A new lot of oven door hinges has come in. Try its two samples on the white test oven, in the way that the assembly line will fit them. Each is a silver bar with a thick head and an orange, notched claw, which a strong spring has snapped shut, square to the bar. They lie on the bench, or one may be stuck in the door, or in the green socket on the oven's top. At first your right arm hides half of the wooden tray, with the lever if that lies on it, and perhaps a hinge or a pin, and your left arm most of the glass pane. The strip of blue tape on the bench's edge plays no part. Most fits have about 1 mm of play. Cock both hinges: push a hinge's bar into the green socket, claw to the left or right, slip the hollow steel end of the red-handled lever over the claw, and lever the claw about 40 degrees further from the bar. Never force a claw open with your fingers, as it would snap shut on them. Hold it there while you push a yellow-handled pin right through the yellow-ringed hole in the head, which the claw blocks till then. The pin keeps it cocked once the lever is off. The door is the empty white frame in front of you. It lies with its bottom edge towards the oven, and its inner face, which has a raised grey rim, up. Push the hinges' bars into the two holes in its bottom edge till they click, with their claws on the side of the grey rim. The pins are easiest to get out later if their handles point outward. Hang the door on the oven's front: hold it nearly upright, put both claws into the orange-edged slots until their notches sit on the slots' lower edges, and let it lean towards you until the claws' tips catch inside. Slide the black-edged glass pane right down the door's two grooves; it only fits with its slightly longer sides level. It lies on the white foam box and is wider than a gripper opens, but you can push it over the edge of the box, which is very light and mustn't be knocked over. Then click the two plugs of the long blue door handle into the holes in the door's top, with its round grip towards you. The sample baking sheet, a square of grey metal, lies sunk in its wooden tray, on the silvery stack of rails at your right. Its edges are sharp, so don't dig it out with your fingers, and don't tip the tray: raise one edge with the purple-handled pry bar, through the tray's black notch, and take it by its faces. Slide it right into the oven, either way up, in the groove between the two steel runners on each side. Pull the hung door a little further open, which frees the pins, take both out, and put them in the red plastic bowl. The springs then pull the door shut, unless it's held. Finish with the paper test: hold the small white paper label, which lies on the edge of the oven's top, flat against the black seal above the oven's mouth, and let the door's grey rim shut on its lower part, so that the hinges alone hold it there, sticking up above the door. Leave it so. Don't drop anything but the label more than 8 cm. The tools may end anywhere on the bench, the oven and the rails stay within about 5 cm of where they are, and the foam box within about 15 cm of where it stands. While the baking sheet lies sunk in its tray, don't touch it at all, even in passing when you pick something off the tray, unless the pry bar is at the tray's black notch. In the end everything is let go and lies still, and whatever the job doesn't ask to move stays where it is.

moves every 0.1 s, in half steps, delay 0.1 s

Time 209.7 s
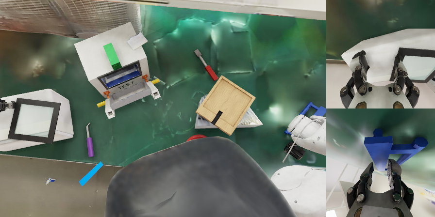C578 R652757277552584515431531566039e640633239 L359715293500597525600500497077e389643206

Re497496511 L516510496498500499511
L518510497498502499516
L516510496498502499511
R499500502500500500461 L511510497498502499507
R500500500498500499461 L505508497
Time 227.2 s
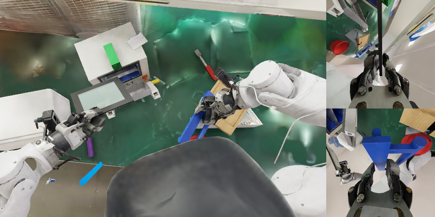C578 R528699280436575484573552455031e636641251 L461668277566538565483423562005e393661163

L565522478473498477496
L566524476475494478496
L553518478482496484496
L543520482485498487496e503506505
L536522486487496488496e503506503
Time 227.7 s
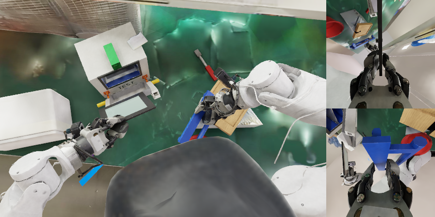C578 R528699280436575484573552455031e636641251 L474673273570539560471439574005e393664166

L534524485488496490496
L526518489490496493496
L516518496493498494496
L505516504
L498516508
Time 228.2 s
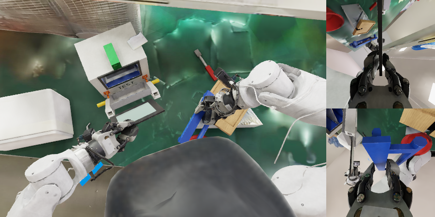C578 R528699280436575484573552455031e636641251 L479678271570540559466446577005e395667166

L498514506
L498514506
L501512504
L501512504
L501510504
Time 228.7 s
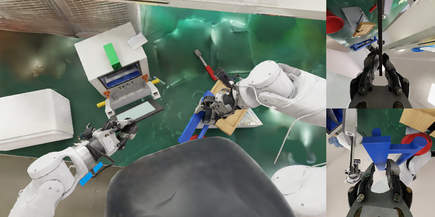C578 R528699280436575484573552455031e636641251 L479682273570540559465447577005e396668167

L499506502
hold
hold
hold
L504502499496500499496
L509502498
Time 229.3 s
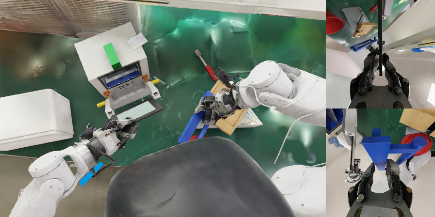C578 R528699280436575484573552455031e636641251 L479682273570540559465447577005e396669167

L510500501
L510500503
L505500506
L500500506
L501500504
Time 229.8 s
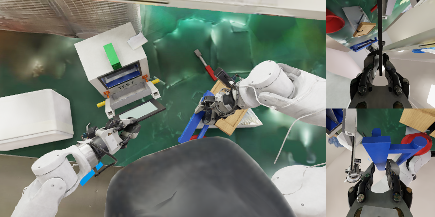C578 R528699280436575484573552455031e636641251 L480683273571540558465448578005e397671168

L501500504
L498500506
L498500506
L499502502
L502504501
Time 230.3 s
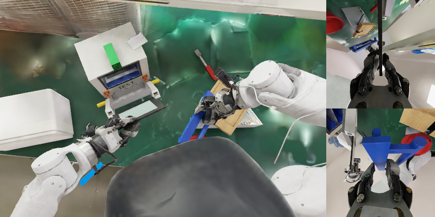C578 R528699280436575484573552455031e636641251 L480683274571540558465448578005e397671169

L504506499
L508506500
L506504502
L502504501501502498496
L498502501
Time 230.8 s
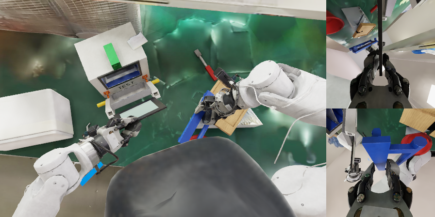C578 R528699280436575484573552455031e636641251 L481684274571540558465448578005e397672169

L495500503501502496496
L494502500502502494496
L492504498502504494496
L490506497502504494496
L492506498
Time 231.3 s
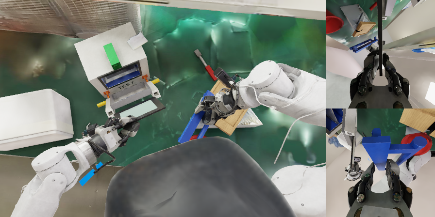C578 R528699280436575484573552455031e636641251 L480685275574536557465448578005e397672168

L496504499
hold
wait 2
L492514506501500496496
L488524511502502494496
L486540519
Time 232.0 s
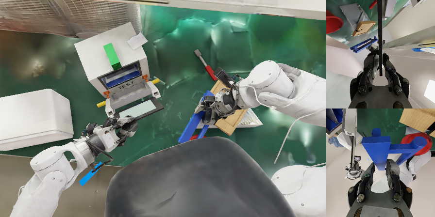C578 R528699280436575484573552455031e636641251 L478686275575534557465448578005e398672168

L486546525
L487550529
L487552529
L489552530
L489546528
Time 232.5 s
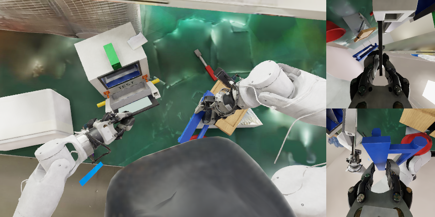C578 R528699280436575484573552455031e636641251 L475698281576533556465448578005e400676171

L494530519
L495524515
L495524515e499500516
L496522513e497500516
L497518511
